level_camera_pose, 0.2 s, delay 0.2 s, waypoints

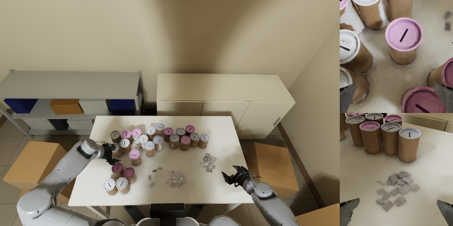R 391 1028 420, -36 57 74, 90 -2 44, 82. L -305 1033 501, 39 86 31, 55 5 -83, 83. Camera 1208, 2 77 64, 100 -3 0
R598757355464557574590498544082 L424758375539586531555505417083

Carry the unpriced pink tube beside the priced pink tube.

L435758380536591520545503411083
